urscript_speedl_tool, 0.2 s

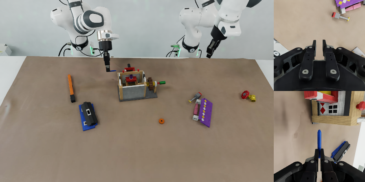R -148 766 730, 10 69 -71, 9 -72 -69, 6. L 391 602 696, 0 100 0, -63 0 -77, 17. Camera 853, 2 80 60, 100 -3 0

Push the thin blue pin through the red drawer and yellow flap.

speedl(in_tool([0.035, -0.027, 0.022, 0.00, 0.00, 0.00]), a=5) # right
rq_move(254) # right
speedl(in_tool([0.000, 0.000, 0.000, 0.00, 0.00, 0.00]), a=5) # left
rq_move(204) # left
